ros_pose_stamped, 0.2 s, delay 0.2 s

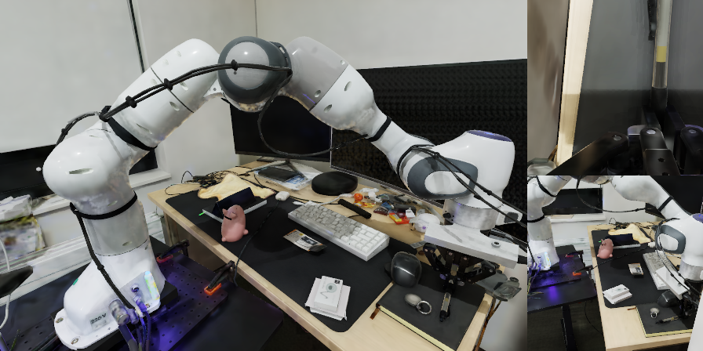R 409 -603 27, 0 1 -100, 7 100 1, 10. Camera -214 -557 488, 75 56 -35, 59 -81 -4
pose: {position: {x: 0.4091, y: -0.6033, z: 0.0272}, orientation: {x: -0.036, y: -0.999, z: -0.005, w: 0.002}}
gripper: {position: 0.0101}

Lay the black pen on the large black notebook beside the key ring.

pose: {position: {x: 0.4126, y: -0.6058, z: 0.0275}, orientation: {x: -0.035, y: -0.999, z: -0.001, w: 0.002}}
gripper: {position: 0.0000}
